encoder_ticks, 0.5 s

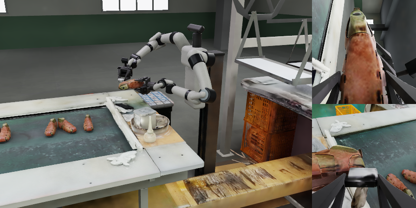R joints -53 77 -63 -115 57 -6 -26, 470 -133 277, 49 78 -38, 87 -49 10, 41. L joints -12 49 -62 -140 108 -29 3, 393 -60 250, 77 -64 1, 0 1 100, 60. Camera 913 1764 804, -32 -88 -34, -94 34 0
1445,2928,1328,741,2693,1985,1747,41,1916,2603,1341,452,3280,1723,2082,60

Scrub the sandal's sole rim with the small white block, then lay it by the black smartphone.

1445,2954,1330,735,2701,1982,1725,0,1915,2604,1340,452,3280,1723,2082,19
